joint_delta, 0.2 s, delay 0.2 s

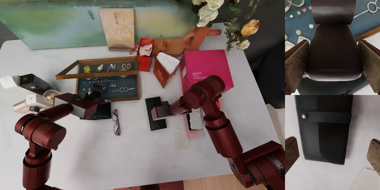R joints 148 -104 -114 -55 21 108 22, 425 -51 74, 0 14 -99, 18 -97 -14, 73. L joints 59 94 -70 -96 -6 93 -2, 503 298 103, 52 -20 -83, -36 -93 0, 49. Camera 322 46 683, 33 0 -95, 0 -100 0

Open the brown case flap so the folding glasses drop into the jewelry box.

R500500500500500500500501 L552484495390493524512487
